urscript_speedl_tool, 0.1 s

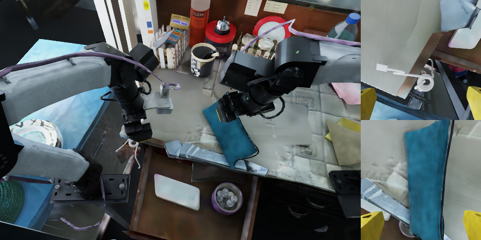R 169 499 356, -12 94 30, 95 2 32, 75. L -98 549 350, 16 99 3, 23 0 -97, 91. Camera 651, 2 84 55, 100 -2 0

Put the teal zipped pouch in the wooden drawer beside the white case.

speedl(in_tool([-0.043, 0.045, 0.150, 0.03, -0.10, 0.02]), a=5) # right
rq_move(53) # right
speedl(in_tool([0.000, 0.000, 0.000, 0.00, 0.00, 0.00]), a=5) # left
rq_move(8) # left
